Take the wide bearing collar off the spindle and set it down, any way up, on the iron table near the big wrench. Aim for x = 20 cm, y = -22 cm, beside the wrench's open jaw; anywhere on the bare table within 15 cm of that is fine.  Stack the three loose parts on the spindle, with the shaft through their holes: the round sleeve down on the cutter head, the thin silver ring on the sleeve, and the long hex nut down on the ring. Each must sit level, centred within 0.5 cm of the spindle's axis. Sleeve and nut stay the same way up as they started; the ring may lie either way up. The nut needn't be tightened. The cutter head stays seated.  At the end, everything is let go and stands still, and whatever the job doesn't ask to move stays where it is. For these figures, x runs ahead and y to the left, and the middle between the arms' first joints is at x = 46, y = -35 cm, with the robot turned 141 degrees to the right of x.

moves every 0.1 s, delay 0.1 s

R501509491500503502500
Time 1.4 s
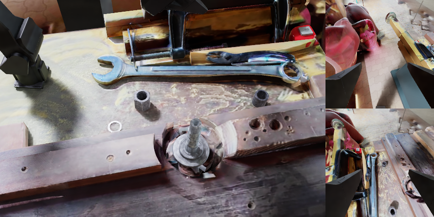C558 R522589361576565493493497400086 L528584474577564492490500401086

R501531468501510505500
R497558441503519510500
R485576425504524513500
R471579425505525513500
R465568439505522511500
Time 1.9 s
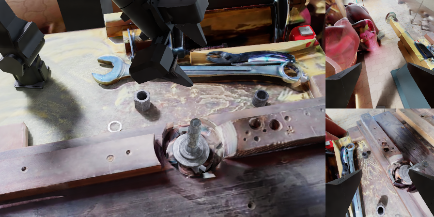C558 R516617332559577475463498407086 L528584474577564492490500401086

R473545462504515507500
R488519485502506503500
R498503497
hold
hold
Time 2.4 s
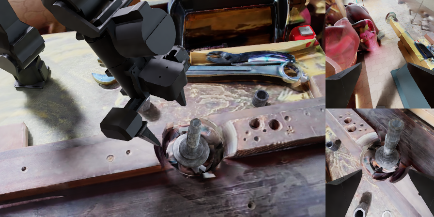C558 R510628323550581470451498413086 L528584474577564492490500401086

hold
R504502497500500500494
R508504493500500500494
R510506492
R509506493
R507504494500501500500
R507504495
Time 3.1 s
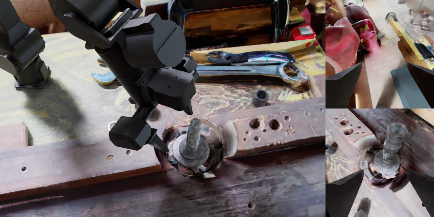C558 R513631320550581471451499413080 L528584474577564492490500401086

R506505495
R505505496
R505505497
R504504496
R504504497
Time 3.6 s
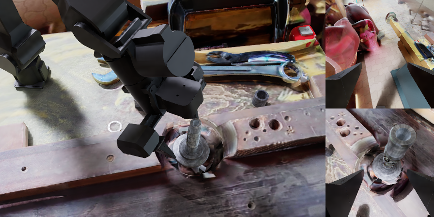C558 R516633318550581471451499413080 L528584474577564492490500401086

R503504497
R503503497
R503503497500501500500
R503502498
R503503498
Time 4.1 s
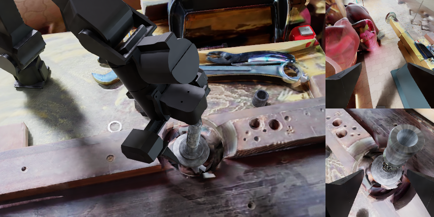C558 R518635316550581470450499413080 L528584474577564492490500401086

R503503498
R503503497
R503503497
R503503497
R503503498
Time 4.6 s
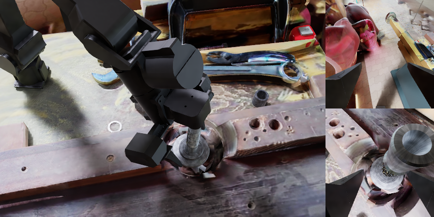C558 R519637316550582470450499413080 L528584474577564492490500401086

R503502498
R502501498
R501500499500501499494
R500500500500500500494
R500500500500500500489
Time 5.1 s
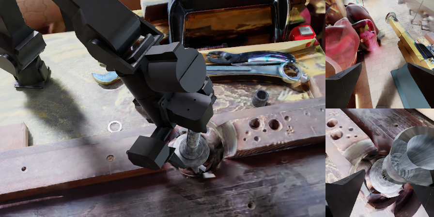C558 R520637315550581470450499414072 L528584474577564492490500401086

R500500499500500500489
R500500500500500500489
R500500500500500500489
R500500501500500500489
R500500500500500500489
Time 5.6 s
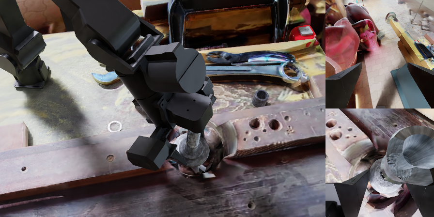C558 R520637315550581470449499414057 L528584474577564492490500401086

R500501500500500500489
R499500500500500500494
R500501500500500500494
R500501500500500500494
R500500500500500500505
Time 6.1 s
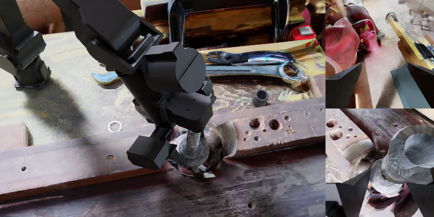C558 R520637315550581470449499414056 L528584474577564492490500401086

hold
hold
R500493500
R500486500
R500477500
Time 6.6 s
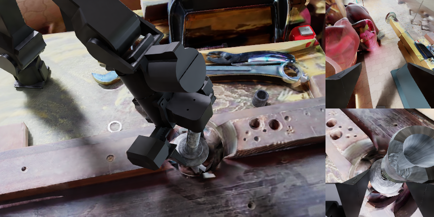C558 R519635315549582470449499414057 L528584474577564492490500401086

R501471500
R501469500
R500469499
R500470500
R500470499
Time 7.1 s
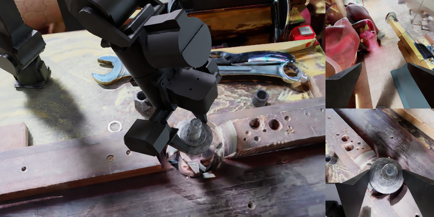C558 R519622315549582470449499414057 L528584474577564492490500401086

R500467499
R500466499
R491466503
R482466506
R486479504
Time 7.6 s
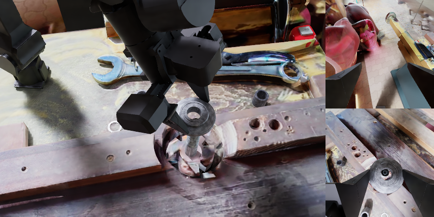C558 R516606316549582470449499414057 L528584474577564492490500401086

R496492501
hold
hold
hold
R500498500
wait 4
R497501501
R490504504500503500500
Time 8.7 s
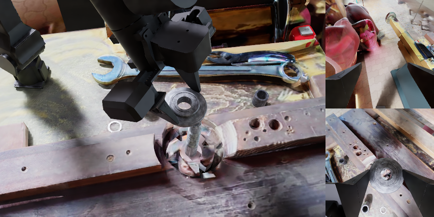C558 R515604316550581470449499414057 L528584474577564492490500401086

R480508507500506501500
R470513511501509501500
R461519513501511501500
R455525515501513501500
R451530516501514501500
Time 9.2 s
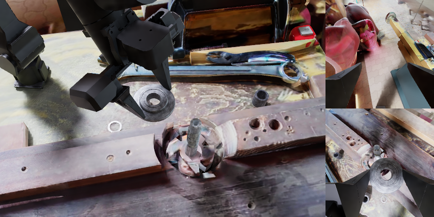C558 R499611322544582463437499422057 L528584474577564492490500401086

R450535516500515500500
R450540516500515500500
R452543514500515500500
R455544512499514500500
R460543510499513500500
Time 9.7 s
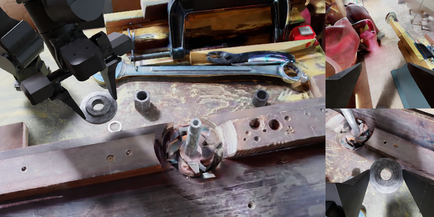C558 R475630329533582453420499441057 L528584474577564492490500401086

R466540508499512500500
R474535506499510499500
R481527504499507499500
R489516502499504500500
R495506501
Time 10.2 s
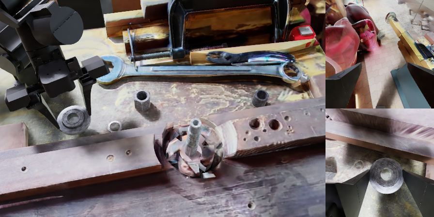C558 R463645332526581448412498453057 L528584474577564492490500401086

hold
hold
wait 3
R500506500
R500512500
R500515500
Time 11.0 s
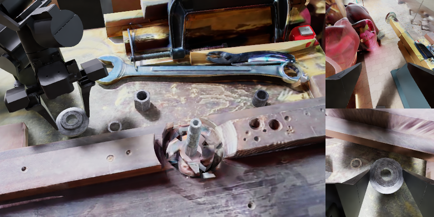C558 R462647332526581447412498453057 L528584474577564492490500401086

R501514500
R500513500
R500509500
R500506500
R500504500
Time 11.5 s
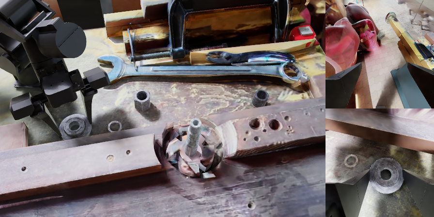C558 R463652332526581447411498454057 L528584474577564492490500401086

R500503500500500500518
R500501500500500500518
R500500500501500500512
hold
hold
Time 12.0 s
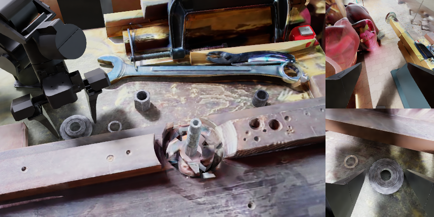C558 R463653331527580447411499454074 L528584474577564492490500401086

hold
hold
R499488500
R499476501
R500474500500500500494
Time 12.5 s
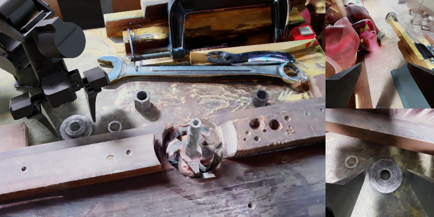C558 R462649332526581447411499454074 L528584474577564492490500401086

R501480500500500500494
R501490500500500500489
R500497500500500499489
R500501500500500500489
R500500500500500500495
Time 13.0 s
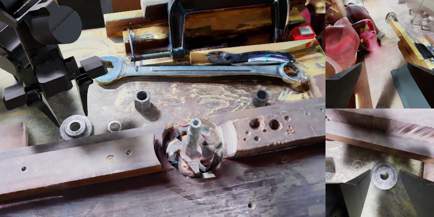C558 R462644332526581447411499454053 L528584474577564492490500401086

R501499500500500500494
hold
hold
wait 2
R501499500
R506495499500498500500
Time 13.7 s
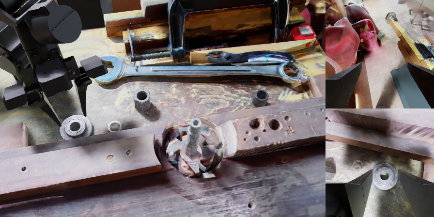C558 R463643332527580447411499454046 L528584474577564492490500401086

R513489498500496500500
R522484498500494500500
R529480498500492500500
R537478497500490500500
R543479497500489500500
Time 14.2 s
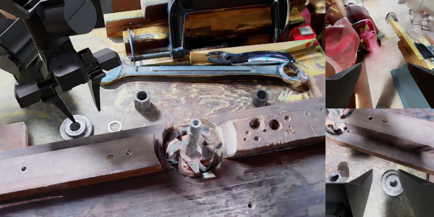C558 R474636331531581451417499445046 L528584474577564492490500401086

R551479498500488500500
R558481500500487500500
R564484503500487500500
R568490506500486500500
R570496509500486500500
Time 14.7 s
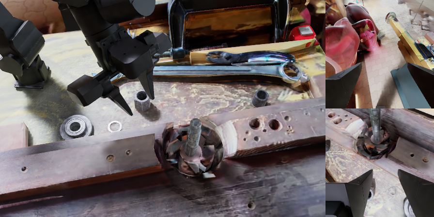C558 R504627332541581459431498428046 L528584474577564492490500401086

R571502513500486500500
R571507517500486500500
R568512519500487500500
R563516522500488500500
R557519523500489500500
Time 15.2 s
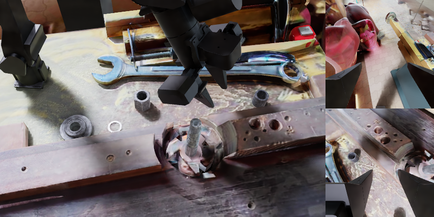C558 R538632340550581469450498414046 L528584474577564492490500401086

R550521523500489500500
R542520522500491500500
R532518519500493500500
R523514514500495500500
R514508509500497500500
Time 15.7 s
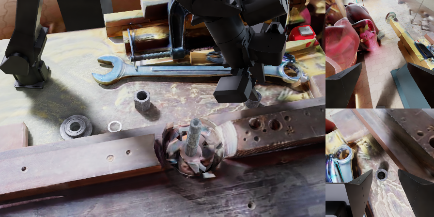C558 R557642351553582477462499407046 L528584474577564492490500401086

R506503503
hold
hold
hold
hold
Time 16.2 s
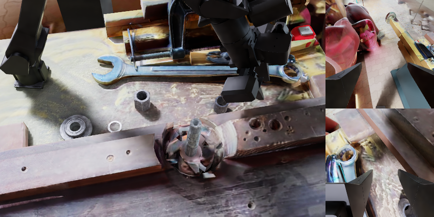C558 R558643352553582478463498407046 L528584474577564492490500401086

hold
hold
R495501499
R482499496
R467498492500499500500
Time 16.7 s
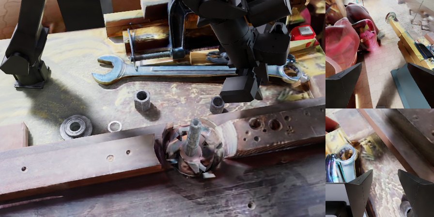C558 R555643351553582477463498407046 L528584474577564492490500401086

R456498490
R453501491500498499500
R458504494
R472503496
R488501499
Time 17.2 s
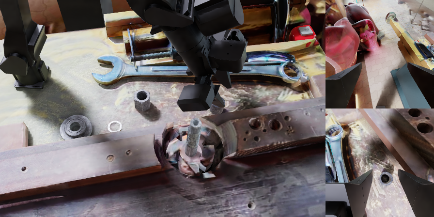C558 R535643347554581478465498406046 L528584474577564492490500401086

R498499500
hold
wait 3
R501506500500500500495
R502512500500500500495
R501516500
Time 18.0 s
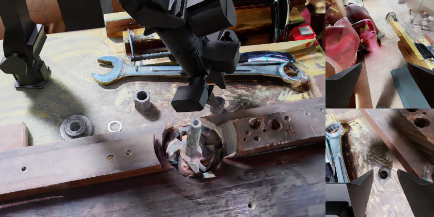C558 R535645347555581479465499406038 L528584474577564492490500401086

R502515500
R501514500
R500509500
R500505500
R500502499500500500494
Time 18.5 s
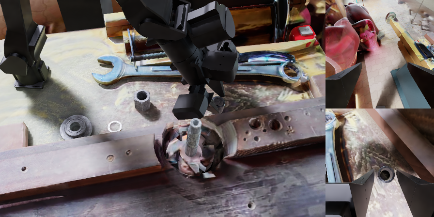C558 R536650347555581479465499406041 L528584474577564492490500401086

R500502499500500500494
R500501500500500501488
R499501500500500501488
R500500500500500500488
R500501500500500500488
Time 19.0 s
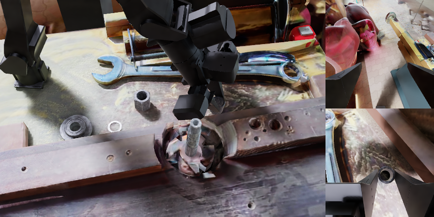C558 R536650347554581479465499406026 L528584474577564492490500401086

R500500500500500500488
R499500500500500500488
R500500500500500500494
R500501500500500500494
R500486500500500500494
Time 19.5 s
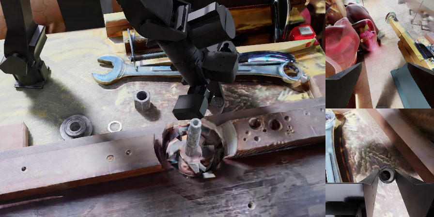C558 R536650347554581479465499406025 L528584474577564492490500401086

R500472500500500500504
R501455499500502500500
R500447498500504499500
R494445488500505499500
R489448478500506500500
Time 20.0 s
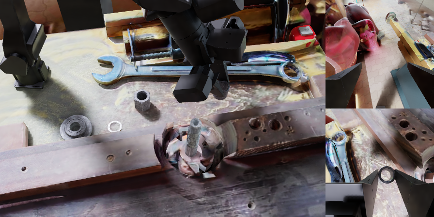C558 R535630346553581477461499408025 L528584474577564492490500401086

R483455466500506500500
R479462460500505500500
R477467457500504500500
R477467457500504500500
R477467457500505499500
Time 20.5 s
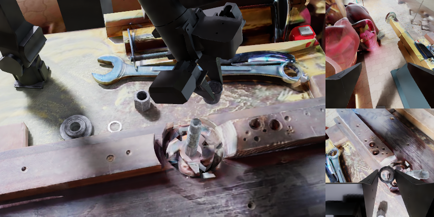C558 R525611326550582472453499412025 L528584474577564492490500401086

R477467457500505499500
R486480474
R496492491
R501500502
hold
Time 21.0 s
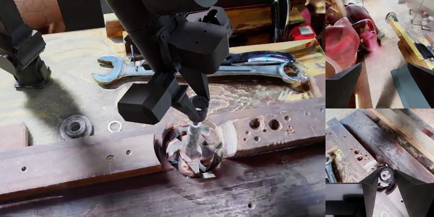C558 R520603315550581470450499414026 L528584474577564492490500401086

hold
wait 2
R501504500
R501508500
R500510499
R500509499
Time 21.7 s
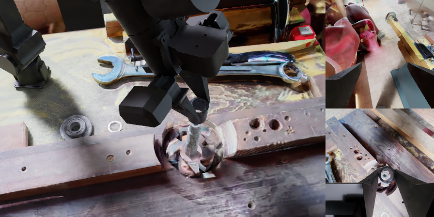C558 R520605315550581470450499414026 L528584474577564492490500401086

R500509500
R500509499
R500510500
R500510500
R500510500
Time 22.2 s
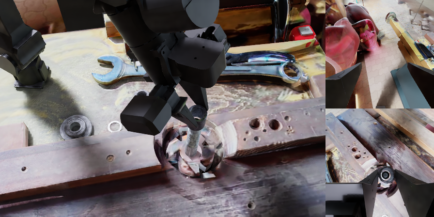C558 R520610315550581470449499414026 L528584474577564492490500401086

R500509499
R500509500
R500510500
R500510500
R500510499
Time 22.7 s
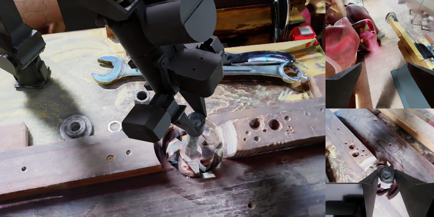C558 R520615315550581470449499414026 L528584474577564492490500401086

R500510499
R500510500
R500510500
R500510499
R500510499
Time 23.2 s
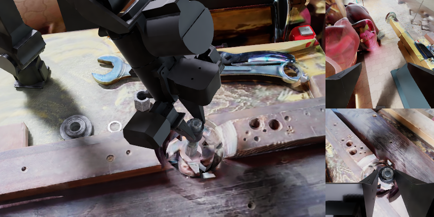C558 R520619315550581470449499414026 L528584474577564492490500400086

R500511500
R500510500
R500510500
R500506500
R500507500
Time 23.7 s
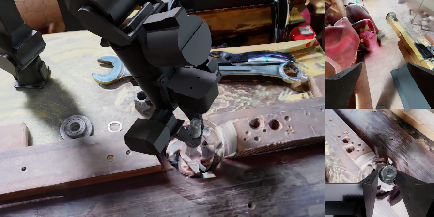C558 R520624315550581470449499414026 L528584474577564492490500400086

R500508499
R500509499
R500508500
R500508500
R500507500
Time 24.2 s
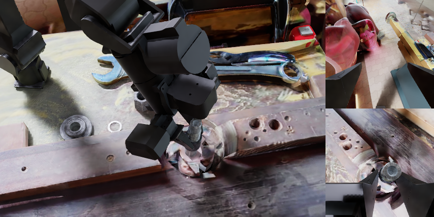C558 R520628315550581470449499414026 L528584474577564492490500400086

R500506500
R499506500
R500505500
R500505500
R500505500
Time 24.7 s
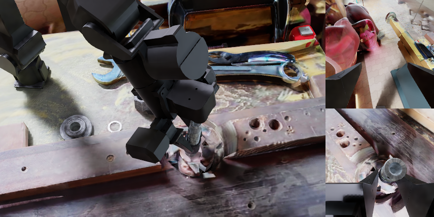C558 R520630315550581470449499414026 L528584474577564492490500400086

R500504499
R500505500
R500504499
R500505500
R500503500
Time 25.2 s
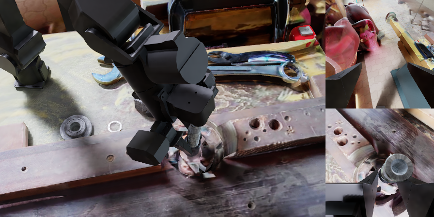C558 R520633315550581470449499414026 L528584474577564492490500400086

R500504500
R500504499
R500503499
R499502500500500501522
R500500500499500500522
